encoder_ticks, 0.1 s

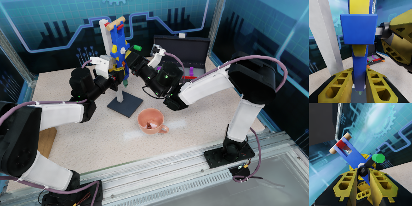R joints 51 94 45 69 23 37, 340 10 328, 84 43 33, 52 -52 -68, 22. L joints -27 83 37 47 19 -1, 362 59 259, 69 -72 1, -72 -69 -1, 22. Camera -225 73 694, 64 -17 -75, -26 -96 0
2632,3114,2565,2835,2308,2471,22,1745,2994,2469,2587,2266,2039,22

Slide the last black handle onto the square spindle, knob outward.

2630,3126,2578,2831,2307,2471,0,1745,2994,2469,2587,2266,2039,0
